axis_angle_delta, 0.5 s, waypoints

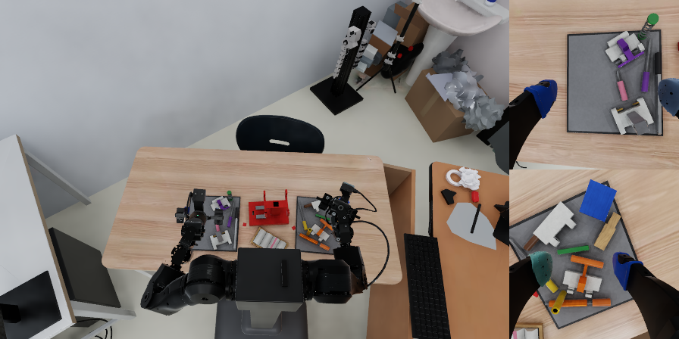R 315 -272 149, 37 -20 -91, -47 -88 0, 56. L 279 237 195, 62 5 -78, -2 -100 -7, 95. Camera -111 17 1246, 47 2 -88, 2 -100 -2

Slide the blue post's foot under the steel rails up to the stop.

right position: 4.2 -3.2 -4.6; rotation: 0.29 0.31 -0.90 23.1; gripper: 5.6
left rotation: -0.48 -0.80 -0.36 0.1
